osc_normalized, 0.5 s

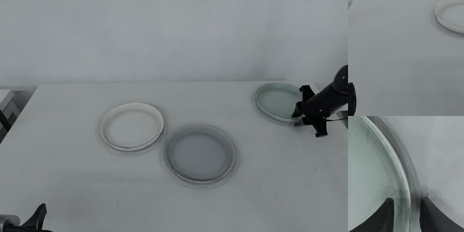R 483 -341 21, 40 6 -91, -91 -11 -41, 20. L 171 306 111, 92 4 -38, 1 -100 -8, 88. Camera 0 26 510, 71 0 -70, 0 -100 0

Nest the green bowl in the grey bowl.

[0.000, -0.001, 0.003, 0.000, 0.000, 0.000, 1.00, 0.000, 0.000, 0.000, 0.000, 0.000, 0.000, -1.00]
